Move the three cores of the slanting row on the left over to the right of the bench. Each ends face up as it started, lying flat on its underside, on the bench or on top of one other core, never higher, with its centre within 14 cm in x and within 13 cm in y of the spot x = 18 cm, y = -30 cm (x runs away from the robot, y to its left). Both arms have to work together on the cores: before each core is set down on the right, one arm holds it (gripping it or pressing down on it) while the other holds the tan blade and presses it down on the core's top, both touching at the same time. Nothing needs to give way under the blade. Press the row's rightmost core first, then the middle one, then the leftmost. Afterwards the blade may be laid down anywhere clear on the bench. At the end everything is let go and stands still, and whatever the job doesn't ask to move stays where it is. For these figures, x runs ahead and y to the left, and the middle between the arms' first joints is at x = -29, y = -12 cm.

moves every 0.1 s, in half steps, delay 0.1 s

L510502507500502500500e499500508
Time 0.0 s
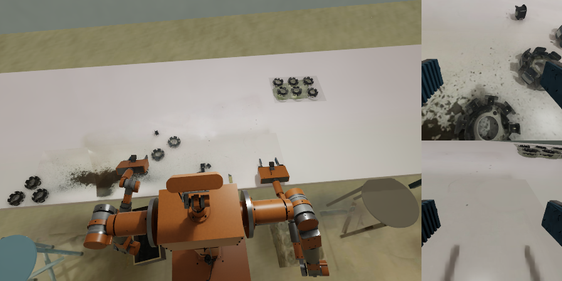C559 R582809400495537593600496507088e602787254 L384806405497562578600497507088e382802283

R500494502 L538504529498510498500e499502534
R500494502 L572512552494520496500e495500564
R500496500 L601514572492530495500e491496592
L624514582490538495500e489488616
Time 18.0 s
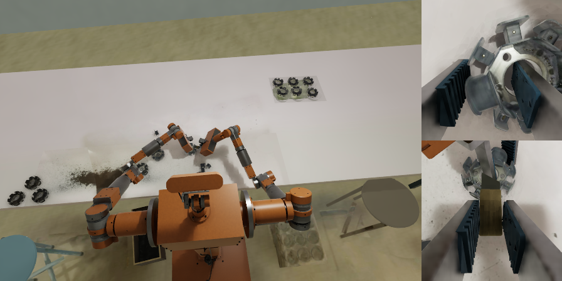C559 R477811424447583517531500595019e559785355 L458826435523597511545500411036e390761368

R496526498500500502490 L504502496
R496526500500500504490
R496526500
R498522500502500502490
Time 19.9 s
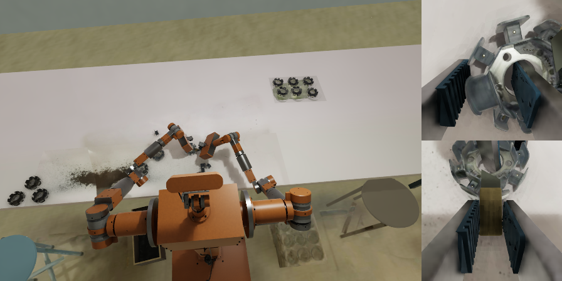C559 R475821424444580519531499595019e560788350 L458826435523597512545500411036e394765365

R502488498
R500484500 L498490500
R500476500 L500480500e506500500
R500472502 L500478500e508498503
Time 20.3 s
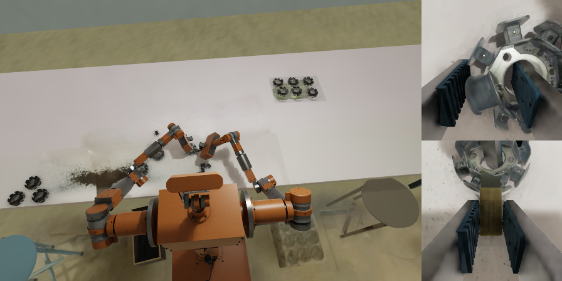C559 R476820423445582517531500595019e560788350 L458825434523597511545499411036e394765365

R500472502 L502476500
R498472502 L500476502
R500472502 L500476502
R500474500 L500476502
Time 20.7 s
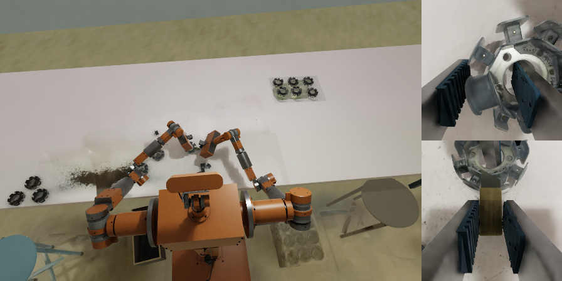C559 R477814423445582517531500595019e560787353 L458820434523597511545499411036e394764366

R500474500 L500476502
R498484502 L500486502
R500496502 L500496502
hold
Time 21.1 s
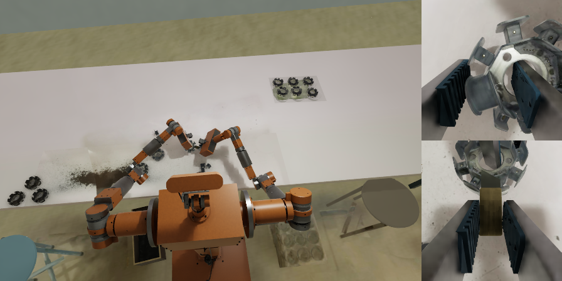C559 R477810423445582518531500595019e560786354 L459817435523597511545499411036e394763367

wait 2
R530500500498504500490e513508491
R613506495496510500490e544528469
R702514485494518496490e583546440
R753520469495522490490e602548426
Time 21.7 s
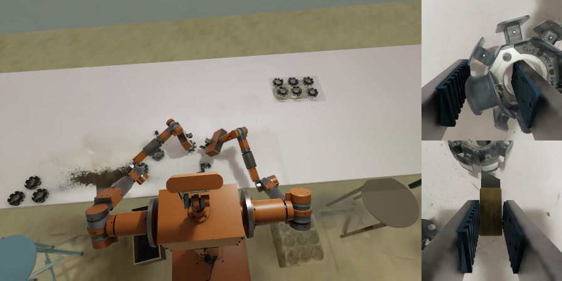C559 R492809422446582519535502593019e565789350 L459816435523597511545500411036e394763367

R742514458499522488490e596538425
R665508463499516490490e566522447
R566506481498506494490e526508478
R510502497
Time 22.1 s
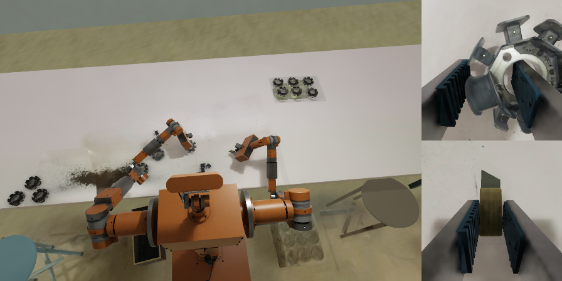C559 R534813415456587523548501588019e582796337 L459816435523597511545500411036e394763367

hold
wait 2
L527502482498500502490e520506498
L595502437496498504490e573520484
L667488388496496504490e629532466
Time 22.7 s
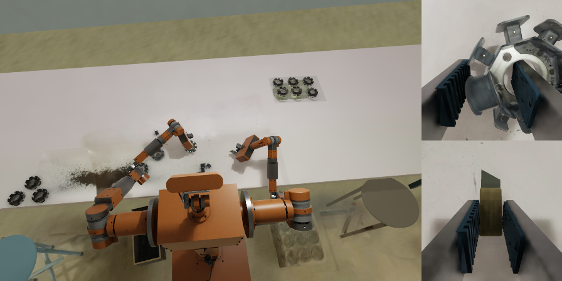C559 R535813415456587523548501588019e582796337 L466816430521597510547499412036e403764364

L706462357498492502490e663530446
L700432357502486498490e665516436
L662418380504484494490e639502440
L600438421503490492490e587496459
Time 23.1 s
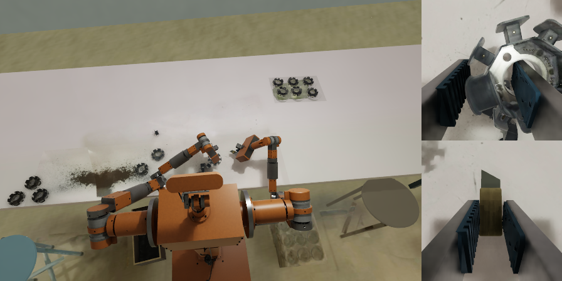C559 R535813415456587523548501588019e582796337 L502807404519597512554500416036e428768356

L542474469e533498483
L508496495
hold
hold
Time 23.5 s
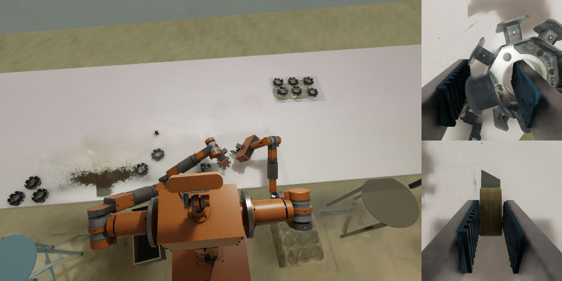C559 R535813415456587523548501588019e582796337 L511801397521597514556500417036e438768352

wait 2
L500512500
L500522500
L498526498
L498526498
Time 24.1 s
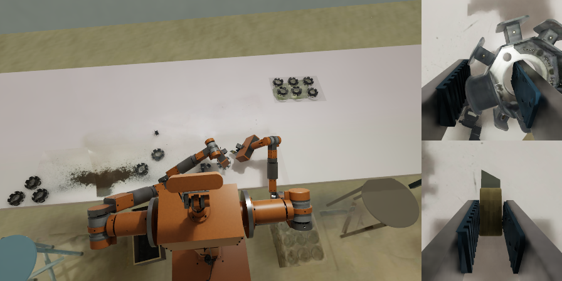C559 R535813415456587523548501588019e582796337 L511804398521597514557499418036e437769351

L500526500
L500526500
L498526498
L500526498e505514482
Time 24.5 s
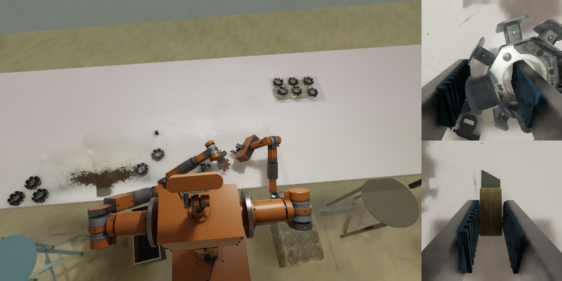C559 R535813415456587523548501588019e582796337 L511809397521597514557499418036e436771349

L500526500e508514481
L500528496
L500528498
L500526500
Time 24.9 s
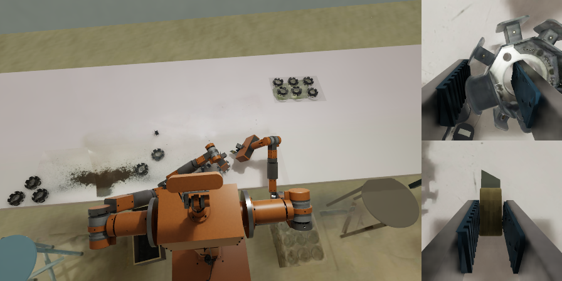C559 R535813415456587523548501588019e582796337 L511815397521597514557499418036e436774347

L500526500
L498526498
L498524498e508512481
L500526500e510512479
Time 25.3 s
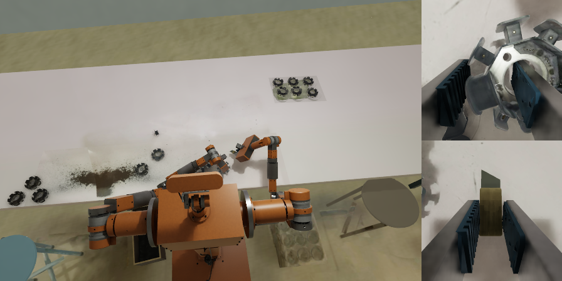C559 R535813415456587523548501588019e582796337 L511820397521597514557500417036e435775345

L502520496
L500514498
L500512500
L498512500
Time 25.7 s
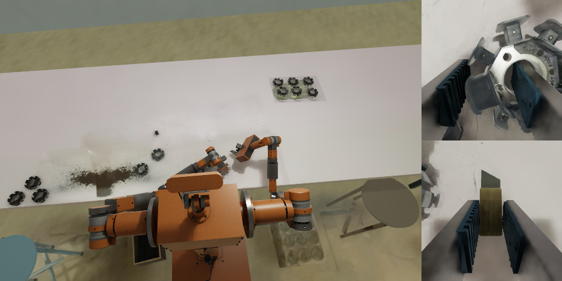C559 R535813415456587523548501588019e582796337 L511824397521597514556500417036e436777343

L500510500
L500510498
L500506498500500500514e509504489
L500502500500500500513e509502491
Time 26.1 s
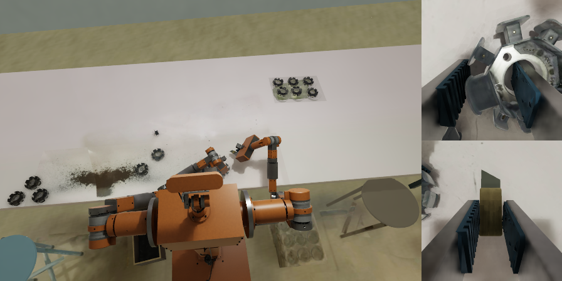C559 R535813415456587523548501588019e582796337 L511826397521597515556500417038e436778342

L502500498500500500510
hold
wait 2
L500490500
L500480500
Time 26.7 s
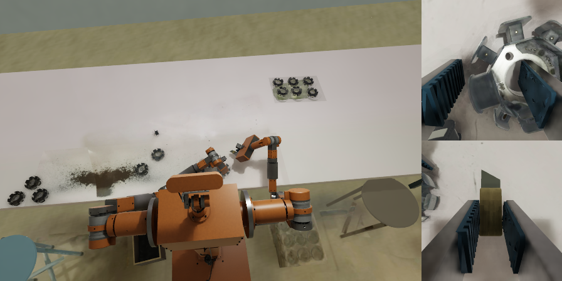C559 R535813415456587523548501588019e582796337 L511826397521597514556500417048e437778341

L500476502
L500474502
L500474500
L502474500
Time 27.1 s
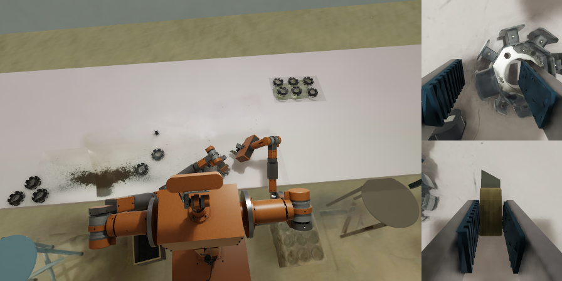C559 R535813415456587523548501588019e582796337 L511821397521597514556500417048e438777342

L502474502
L502474500
L500476500
L500476500
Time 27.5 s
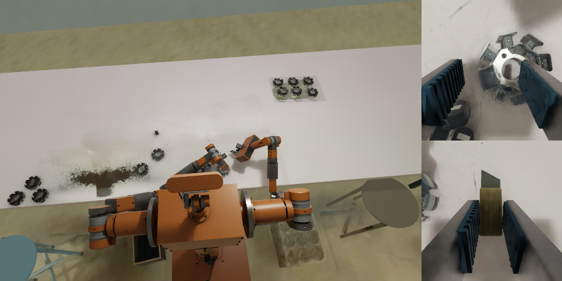C559 R535813415456587523548501588019e582796337 L511815397521597514556500417048e439775343

L502474502
L502474502
L500474500
L500474500
